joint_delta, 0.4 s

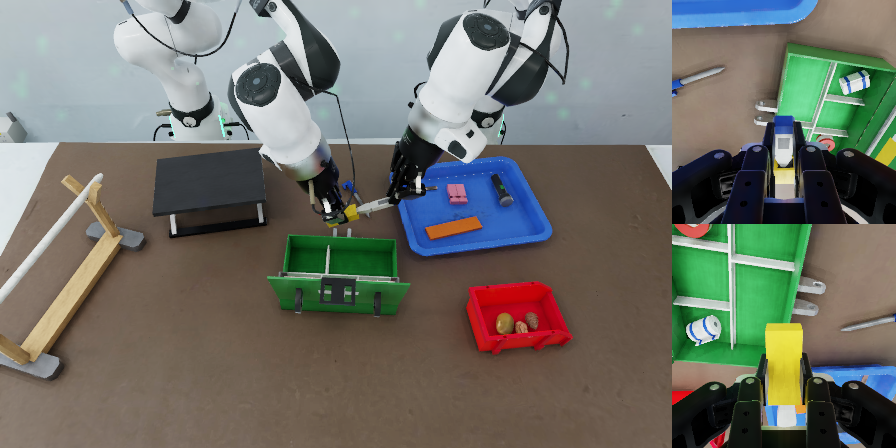R joints 21 11 12 -111 21 129 107, 489 -2 150, -5 35 -94, -100 -10 2, 26. L joints -23 -4 -12 -123 -16 128 -117, 477 100 190, 4 -26 -96, 99 10 1, 16. Camera 1034 -25 847, -60 1 -80, 1 100 1

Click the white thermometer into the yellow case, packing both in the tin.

R500500500500500500500474 L491539491531489510488484
